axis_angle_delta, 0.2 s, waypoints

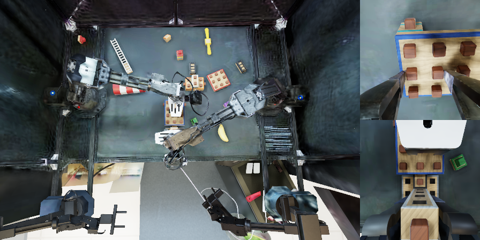R -199 14 121, 26 1 -97, -1 -100 -1, 31. L -58 14 85, 0 2 -100, -100 0 0, 45. Camera -310 -5 1035, 19 -1 -98, -1 -100 1

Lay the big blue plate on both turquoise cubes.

right position: -0.1 -0.1 -0.9; rotation: -0.89 -0.44 0.14 0.7; gripper: 2.0
left position: 0.3 0.0 -1.0; rotation: 0.55 -0.81 0.18 0.4; gripper: 3.3
